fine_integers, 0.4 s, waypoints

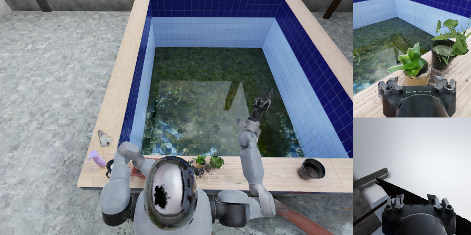R 592 -501 580, 67 -35 65, -73 -16 67, 58. L 361 -164 43, 63 -46 -63, -60 -80 -1, 85. Camera -112 -18 1330, 56 1 -83, 2 -100 -1
59244,-50147,57957,9111,2834,14781,5765,36120,-16401,4334,24800,-8292,11944,8522

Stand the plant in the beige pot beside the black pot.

59242,-50124,57943,9104,2822,14778,5844,34027,-13909,11632,25514,-8597,10584,8574
